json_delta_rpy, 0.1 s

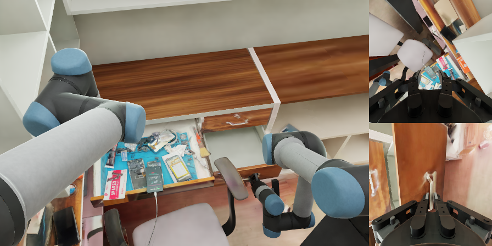R 463 -389 57, 77 -18 -61, -60 12 -79, 10. L 439 249 739, 0 0 -100, 76 65 0, 42. Camera -119 229 1431, 59 -25 -77, -39 -92 0

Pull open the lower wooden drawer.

{"right": {"position": {"x": -0.9, "y": 0.2, "z": -0.1}, "rotation": {"roll": 1.3, "pitch": -0.6, "yaw": -0.5}, "grip": 0.00}, "left": {"position": {"x": 0.7, "y": -0.6, "z": -0.5}, "rotation": {"roll": 0.1, "pitch": 0.1, "yaw": 0.7}, "grip": 0.50}}
